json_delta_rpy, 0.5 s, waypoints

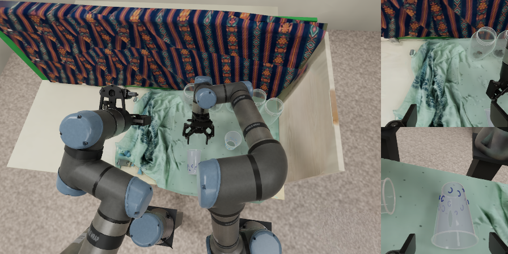R 390 74 102, -72 3 -69, -13 98 17, 88. L 371 283 433, 47 1 -88, 1 -100 0, 87. Camera 112 12 1097, 34 10 -93, 12 -99 -6

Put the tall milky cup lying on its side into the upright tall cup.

{"right": {"position": {"x": -3.4, "y": 6.6, "z": -4.9}, "rotation": {"roll": -0.1, "pitch": 1.0, "yaw": -2.0}}}
